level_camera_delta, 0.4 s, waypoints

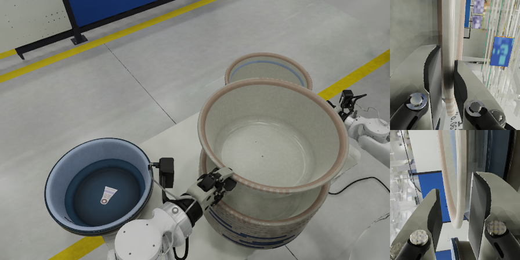R 446 873 819, -67 13 73, 9 99 -10, 20. L 70 580 341, 68 13 72, 8 -99 10, 8. Camera 1043, 0 78 62, 100 0 0

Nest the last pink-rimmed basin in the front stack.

R483507516500500499500 L506568493500501501492
